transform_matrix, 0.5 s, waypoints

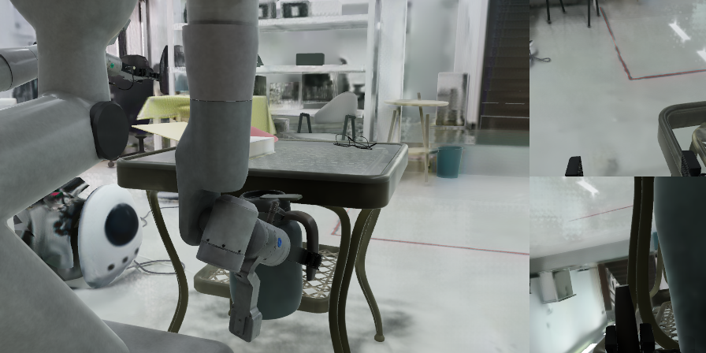R 62 -415 215, 88 -20 -42, 27 96 11, 15. L 571 215 535, 96 -16 -23, -16 -99 3, 70. Camera -695 -595 500, 93 32 -18, 33 -95 0
right matrix: -0.382 0.271 0.884 0.062 0.213 0.956 -0.201 -0.415 -0.899 0.112 -0.423 0.215; gripper: 0.015
left matrix: 0.232 -0.162 0.959 0.571 -0.005 -0.986 -0.165 0.215 0.973 0.033 -0.229 0.535; gripper: 0.070

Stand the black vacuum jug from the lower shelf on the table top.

right matrix: -0.437 -0.302 0.847 0.102 -0.046 0.948 0.315 -0.531 -0.898 0.098 -0.428 0.392; gripper: 0.000
